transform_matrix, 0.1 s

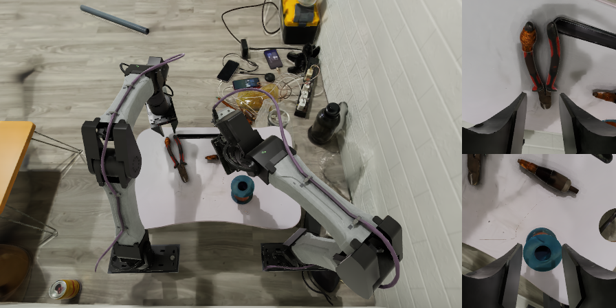R 247 -46 190, 54 30 -79, 49 -87 1, 43. L 402 179 101, 8 3 -100, 29 -96 -1, 35. Camera -82 -45 864, 45 1 -89, -1 -100 -2
right matrix: 0.685 0.492 0.537 0.247 0.392 -0.871 0.297 -0.046 0.614 0.007 -0.789 0.190; gripper: 0.043
left matrix: 0.955 0.286 0.081 0.402 0.285 -0.958 0.031 0.179 0.087 -0.006 -0.996 0.101; gripper: 0.035

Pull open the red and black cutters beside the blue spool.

right matrix: 0.622 0.529 0.578 0.255 0.388 -0.849 0.359 -0.003 0.680 0.002 -0.733 0.176; gripper: 0.036
left matrix: 0.939 0.344 0.011 0.413 0.344 -0.939 0.012 0.163 0.015 -0.008 -1.000 0.069; gripper: 0.033
